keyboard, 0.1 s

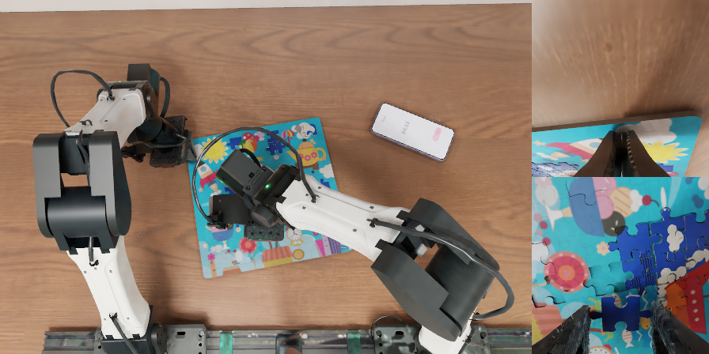R -29 842 204, -18 98 7, 0 -7 100, 41. L -173 870 346, 37 93 -4, 7 2 100, 0. Camera 890, -1 95 33, 100 2 0

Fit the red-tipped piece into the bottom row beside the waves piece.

R> f2 q1 x3
